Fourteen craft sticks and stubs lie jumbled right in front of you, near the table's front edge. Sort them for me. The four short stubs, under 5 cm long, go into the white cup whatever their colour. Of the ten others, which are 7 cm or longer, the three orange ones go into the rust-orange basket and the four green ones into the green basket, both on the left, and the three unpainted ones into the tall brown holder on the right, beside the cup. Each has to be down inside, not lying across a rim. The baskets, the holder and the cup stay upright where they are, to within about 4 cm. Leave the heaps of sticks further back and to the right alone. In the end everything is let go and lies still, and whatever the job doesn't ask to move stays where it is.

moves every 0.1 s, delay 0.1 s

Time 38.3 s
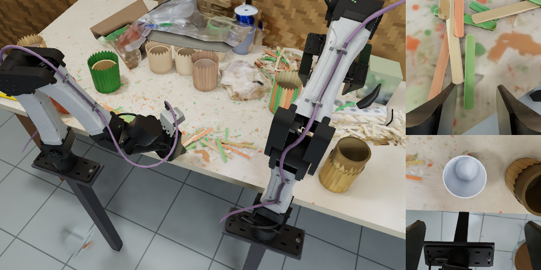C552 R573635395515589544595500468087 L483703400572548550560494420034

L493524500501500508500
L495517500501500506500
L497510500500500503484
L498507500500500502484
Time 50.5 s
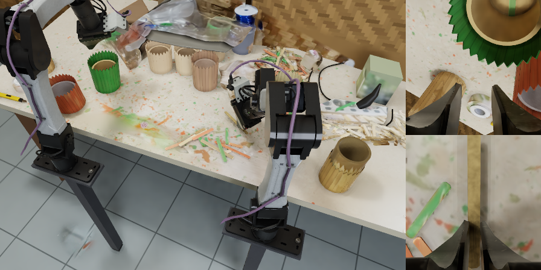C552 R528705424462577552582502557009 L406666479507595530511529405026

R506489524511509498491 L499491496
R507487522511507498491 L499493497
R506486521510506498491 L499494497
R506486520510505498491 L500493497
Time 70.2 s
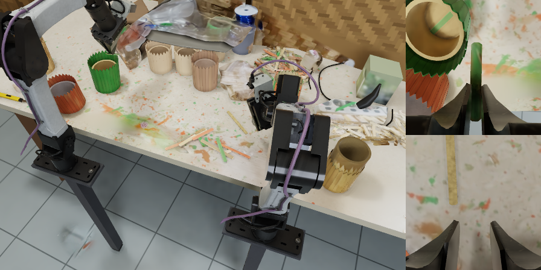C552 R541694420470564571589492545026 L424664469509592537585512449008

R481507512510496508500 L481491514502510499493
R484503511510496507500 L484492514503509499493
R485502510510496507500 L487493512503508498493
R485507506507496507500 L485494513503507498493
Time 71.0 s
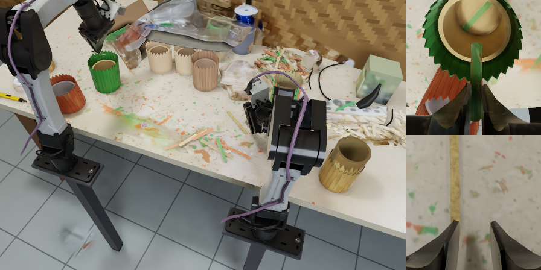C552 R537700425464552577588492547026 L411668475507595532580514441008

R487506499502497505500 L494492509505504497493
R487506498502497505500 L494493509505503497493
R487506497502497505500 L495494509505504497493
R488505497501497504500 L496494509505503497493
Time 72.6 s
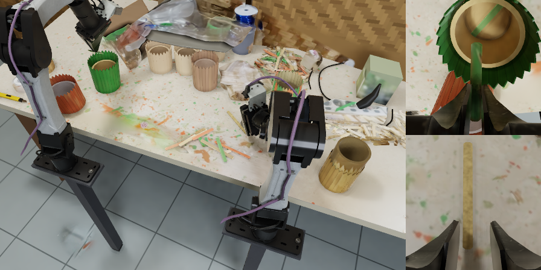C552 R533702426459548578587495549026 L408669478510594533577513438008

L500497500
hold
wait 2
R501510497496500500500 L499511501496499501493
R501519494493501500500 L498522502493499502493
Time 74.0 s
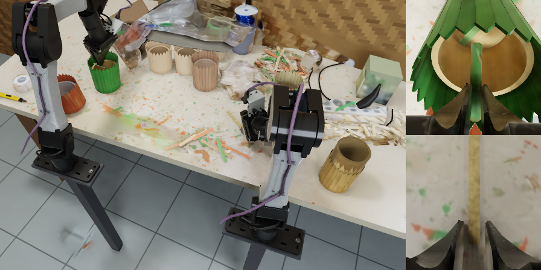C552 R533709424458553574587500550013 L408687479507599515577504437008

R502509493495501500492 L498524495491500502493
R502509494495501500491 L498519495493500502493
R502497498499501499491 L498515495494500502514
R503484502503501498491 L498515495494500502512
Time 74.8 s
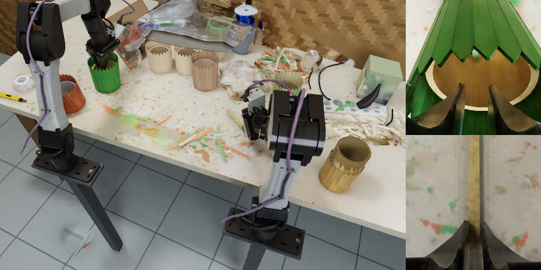C552 R533704422458553574587500550009 L408690479506599512577503437020

R527439490497505486491 L504445493513499498500
R532445481492506484491 L508440488513498497500
R533458473488507484491 L516457482508496497500
R532465469486506484491 L522476474501495498500
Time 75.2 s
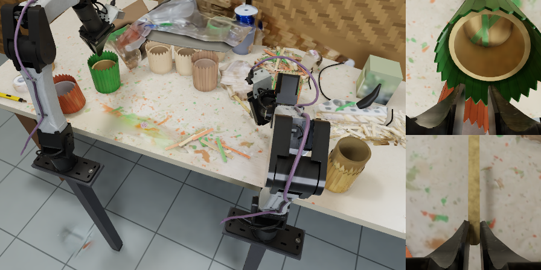C552 R538686421465557574588492547009 L409672480510595531578512439020

R528472472489505486491 L523494472496495499500
R528470472490505486491 L524503470494494499500
R530466472491506485491 L522506468494493500500
R528465477493505486491 L518507470494493500500
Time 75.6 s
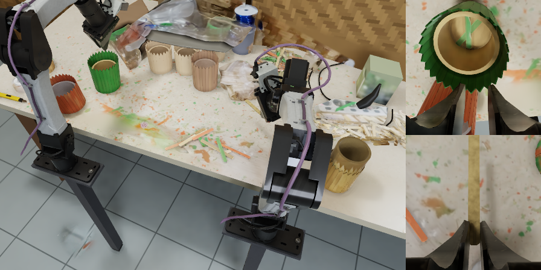C552 R545679413475571566589490545009 L417666476514593535580511441020

R530462476494506485491 L519507470495493500500
R531463473492506484491 L519508470496492501500
R529465475493506485491 L517510473496492501500
R530464473493506485491 L519509475497492501500
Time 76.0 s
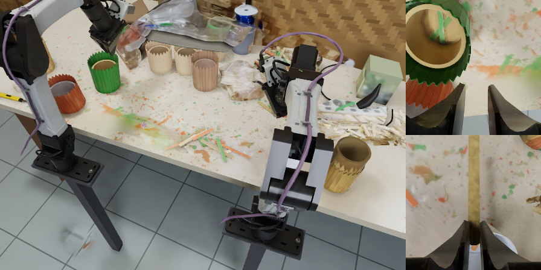C552 R552671407486579560589485542009 L425666468516593534582507443020

R532465469491506485491 L519509477499491500500
R530469472492506486491 L517510480499492501500
R531469471491506485491 L519509480500491500500
R532472469489506485491 L521509481502491500500
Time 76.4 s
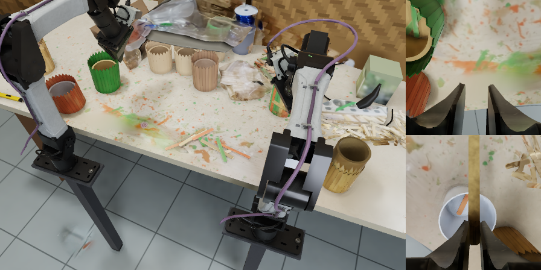C552 R559662401497584554590479539009 L432666461516593534584505446020

R529475472491506487491 L518510483501491500500
R529475473491506487491 L521510482502491500500
R528476472491505487491 L523511481503489499500
R530475472491505487491 L528513477503489499500
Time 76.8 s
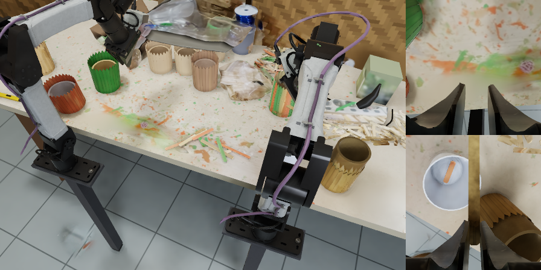C552 R565656395507589545590475536009 L439667456517592536586504449020

R530475471491506487491 L529512476503488499500
R529476470491506487491 L529512478504487498504
R529477470491505488491 L528513478504487498500
R529478470491505488491 L527514478505486499500
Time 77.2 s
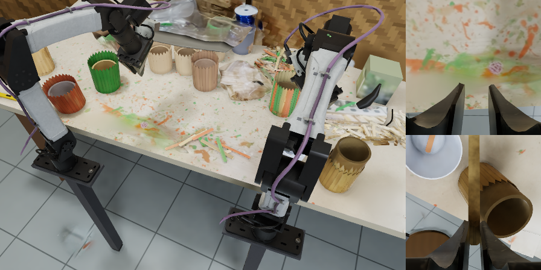C552 R573652388516592536590471533009 L450670447518590539589502454021

R529478470491505488491 L528514479505486498500
R529480470491505488491 L528515480506486499500
R529481469491505488491 L527518480505486499500
R530483468491505488491 L527520481505486500500
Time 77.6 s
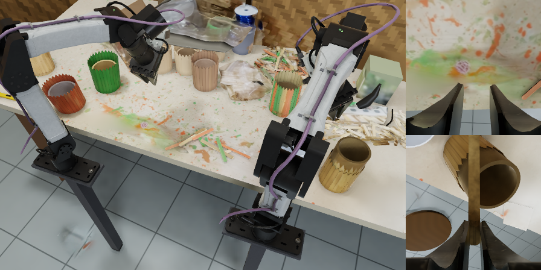C552 R580648382524593527590468530009 L461670438520588543592499460023

R530485468491504488491 L527525481505485501500
R530489469492504488491 L527527481505485502500
R529493471492504488491 L527525482506486501500
R525500474492503489491 L528522483507486500500
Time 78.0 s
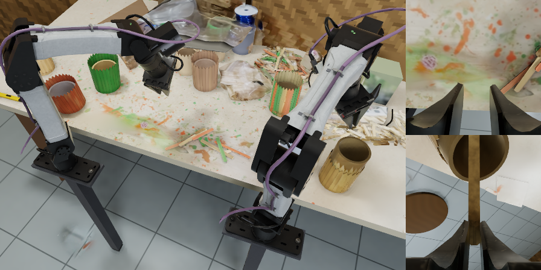C552 R588647374532593519589464527009 L471675430518586547594498467023

R522505478493503490491 L530518484508486499500
R518499486496501490491 L532516484508486498500
R514491491500501490491 L532516484508486498500
R511487494501500490491 L530518483508487499505
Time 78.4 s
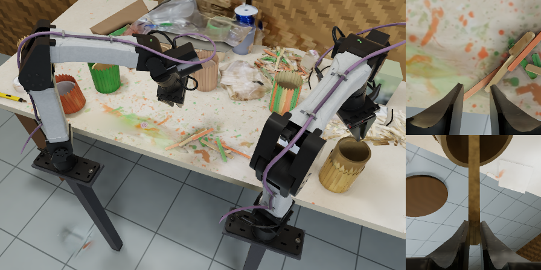C552 R592652369533594510589465528009 L481679422516584551597497474023

R509487494501501491491 L528520483508487501505
R508488493501501491491 L525521482508487502500
R508487493501501492491 L522522482509488503500
R506489494501500493491 L518523481509488504500
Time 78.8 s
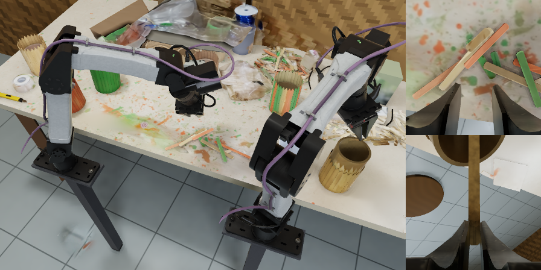C552 R593651368536593510588462528009 L494683415517582555598491482027

R505492496501500495491 L516524482509488505500
R503496499 L516525482509488506500
L514527483509489506500
L512528483510490507500
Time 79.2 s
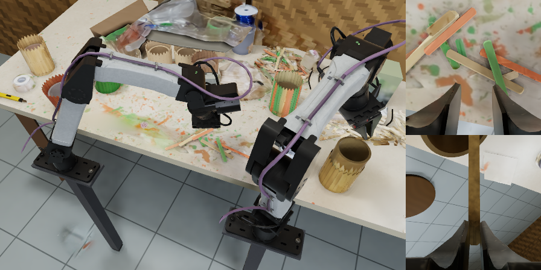C552 R595648367541590511586457528009 L506687407515579559599488490027

L509529483510490508500
L501523490509492508500
L496523493509493509500
L493522495509494509500
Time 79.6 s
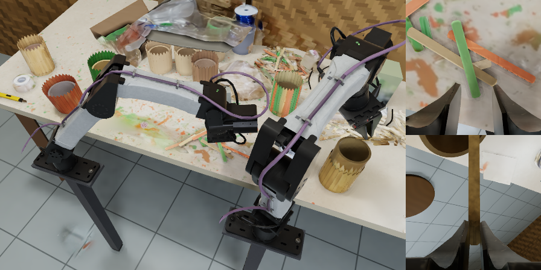C552 R595649367542590511586457528009 L514693400512578561599487497027

L497522495510494509500
L493523495509496510500
L490523496509497511500
L487521499509497511500
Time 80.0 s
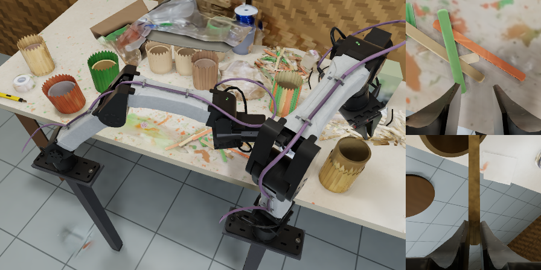C552 R595649367542590511586457528009 L518695397511577563599486501027

L489519499508498510500
L488520499508498510500
L487521499508499510500
L488521498508499510500
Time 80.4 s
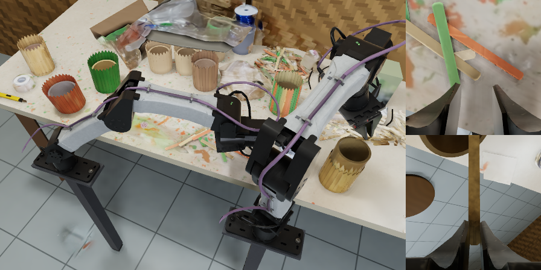C552 R595649367542590511586457528009 L520697396509576564599485503027

L488521499509499511500
L487519500508499510500
L484518502508499511500
L482516503508500511500
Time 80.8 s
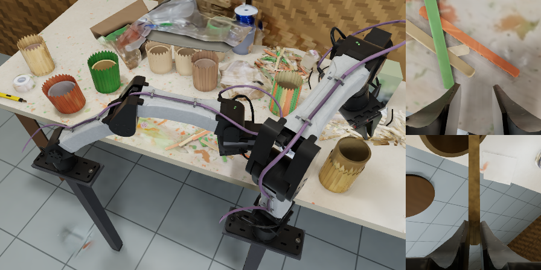C552 R595649367542590511586457528009 L522698395509576564599485504027

L482515503508500511500
L483516503508500511500
L483516503508500511500
L485514503507500509500
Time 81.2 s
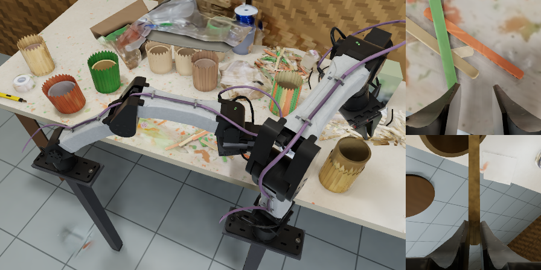C552 R595649367542590511586457528009 L521700395507575566599487504027

L488508502505500507500
L492501503503500504500
L495500503502500503500
L497501502
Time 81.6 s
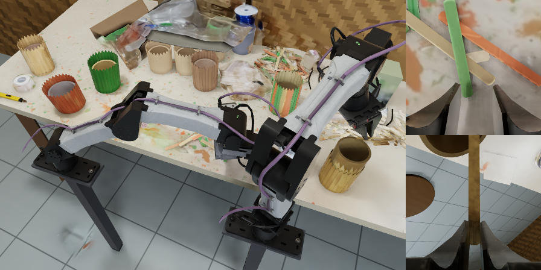C552 R595649367542590511586457528009 L518702395502572569600493503027

L499502500
hold
hold
R503509503497500503491 L499511499499500502500
R506517506494501506491 L498520499500500504500
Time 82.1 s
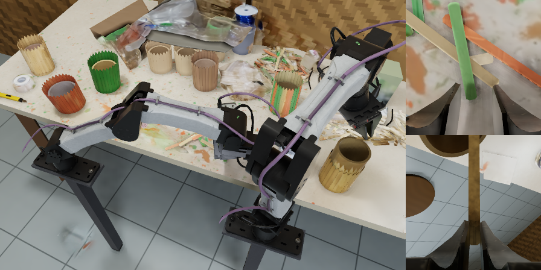C552 R595649367542590511586457528009 L517702396501572570600495503027

R509528509490501509491 L496525499500500505500
R511535511488501511491 L496526499500500505500
R510536510488501512491 L498517499500500503500
R509536509488501511491 L499512499
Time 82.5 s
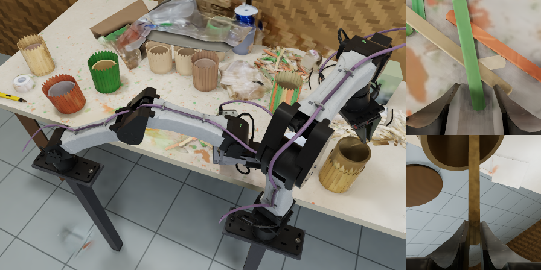C552 R597657370533594502589468531009 L515709396497571571600501503027

R507536508488500511491 L500508498499500501491
R506537507488500511491 L500508498499500501491
R504536505488500511491 L500508498499500501476
R502536504488500511491 L499508498498500501481
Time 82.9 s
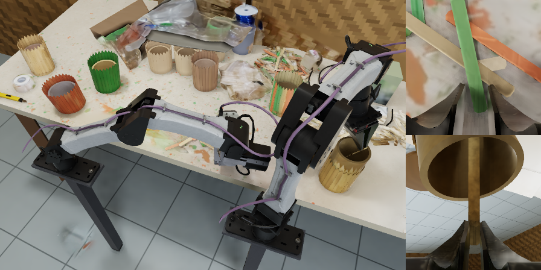C552 R600668372523597490592482534009 L515710396497570571600501503014

R500532502489500511491 L499508498498500501491
R499530500489500510491 L499508498498500501491
R498525499491500509491 L502493497498500498491
R498522498492500508491 L506478497497500494491
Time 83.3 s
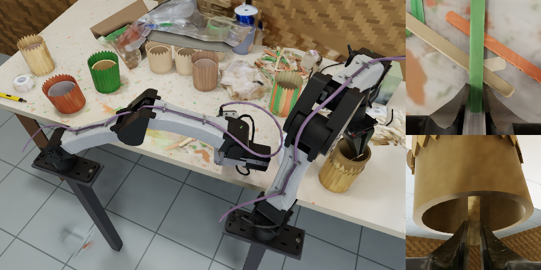C552 R601677373514597480593494535009 L515710396497570571600501503010

R497515498494500506491 L506478497497500494491
R496510497495500505491 L499467502496499493491
R496507497496500504491 L492455508494497491491
R496506497496500504491 L491451510494497491491
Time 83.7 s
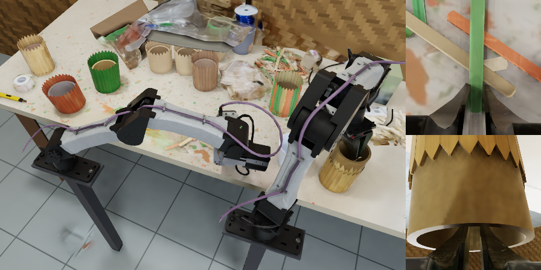C552 R602681374512597477594497535009 L514709396496571571600502503010

R496506497496500504514 L492444515493496488491
R496506497496500504510 L489445522493494487491
R496505497496500504508 L481448526492494489491
R496502497497500503500 L488456520494495489491
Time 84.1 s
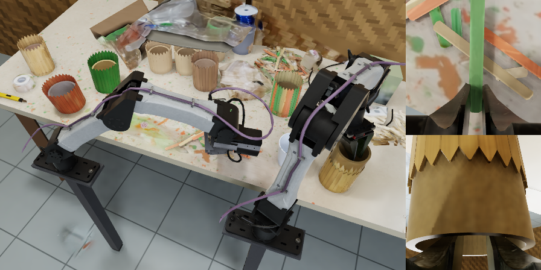C552 R602682374510596476594499535019 L507700400494574567600500508010

R496494497499500501500 L488457518493496489491
R496487497502500498500 L486459518493496489491
R497482498504500496500 L479457522492495489491
R498481498504500496500 L486459520494496489491
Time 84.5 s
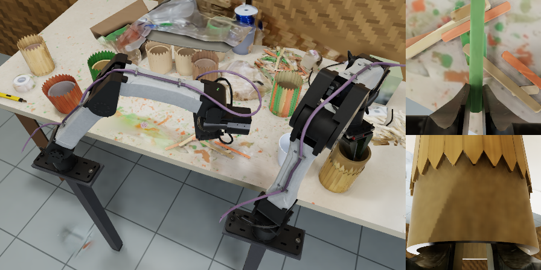C552 R601682373509596475594500535019 L500694406492578562599499514010

R497466497509500492500 L484457521493495488491
R495453496514500488500 L479458522492495488491
R486447500517497491500 L476460522492495489491
R477448503517494497500 L479459522493495488491
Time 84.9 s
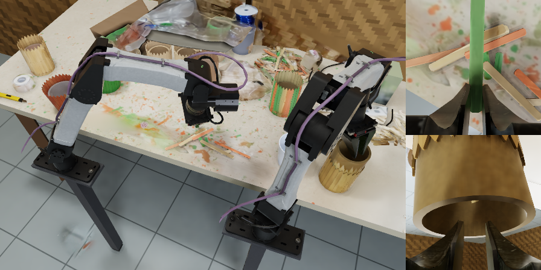C552 R601675373516597482593491535019 L492687413490583556598497522010

R473458507514493502500 L486464516495497489491
R468467512513491504500 L483467515495497489491
R462473515514490505500 L478466518494496490491
R457477515515489506500 L474463522493495489491
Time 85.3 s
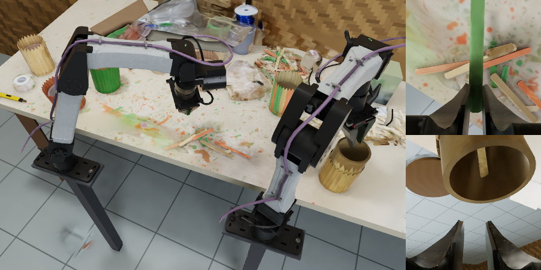C552 R594664374516599496592487537019 L485681419490586550596494528010

R456479516517489506500 L473460523494495488491
R455484516518489506500 L470462521494496488491
R454489516518490507500 L470464519494497489491
R453495515517490509500 L469466519494497490491
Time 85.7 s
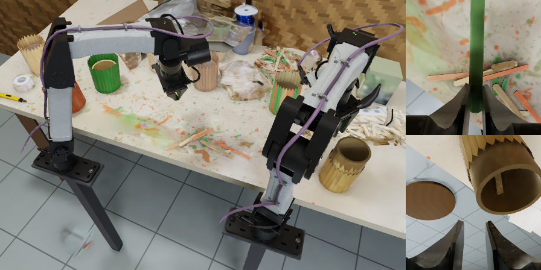C552 R582660379509599511588487546019 L477674427492590544592490537010

R455497518518491509500 L469467518494497490491
R456499520519491509500 L467468517494497490491
R457500522520491509500 L465468515494497490491
R459500525521491509505 L464468515494497490491
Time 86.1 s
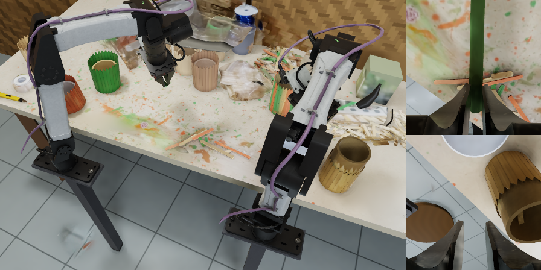C552 R568661380497598521583491554019 L468668436495593537588487545010

R460501526522492510505 L465469514494498490491
R461503527523492511500 L466469514495498490491
R461504528523492511500 L467468514496498489491
R461505529523491511500 L469465515497499488491
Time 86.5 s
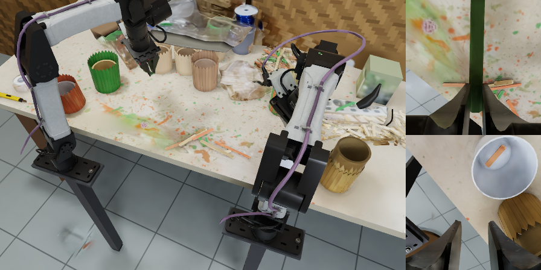C552 R555665383484593532579492561023 L457665443495596529584488553010

R462505530523491512500 L470463516498499487491
R463506530524491512500 L470462516500499487491
R464506530524491513500 L470464515500499487491
R464506530524490513500 L470467515500499487491
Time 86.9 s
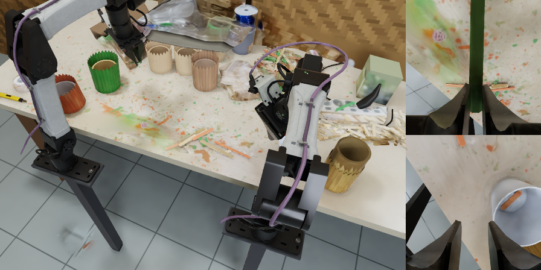C552 R544672387470586541574494567023 L446660451499597522579487560010

R465506531524490513500 L470468516500499487491
R466508531524490513500 L471472516500500488491
R467508530524490514500 L472477517500500489491
R470508530524490514500 L473483518499501490491
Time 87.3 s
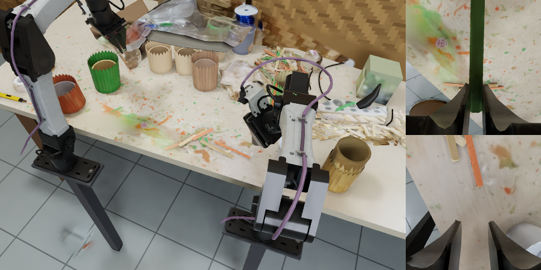C552 R535681390456577547569495572023 L434655459506598520573482566010

R471508530525490514500 L473486519499501490491
R472508530525490514505 L473489519500501489491
R474508529524490513505 L475491518501500490491
R480498527521492510500 L485490510503502491491
